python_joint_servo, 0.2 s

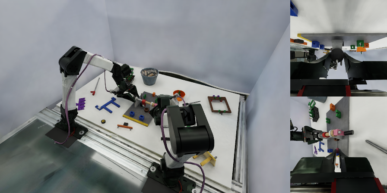R joints 33 74 23 21 -2 54, 269 -84 75, 70 50 -51, 0 -71 -71, 9. L joints -19 109 73 -43 29 -111, 335 74 67, -1 -52 -86, 100 0 0, 46. Camera -290 -340 692, 68 37 -63, 47 -88 -1
right.servo_j([0.583, 1.291, 0.397, 0.361, -0.035, 0.938])
right.gripper.move(0.009)
left.servo_j([-0.329, 1.907, 1.270, -0.751, 0.511, -1.935])
left.gripper.move(0.046)

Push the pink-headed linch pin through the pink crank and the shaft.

right.servo_j([0.566, 1.292, 0.403, 0.368, -0.040, 0.939])
right.gripper.move(0.000)
left.gripper.move(0.001)
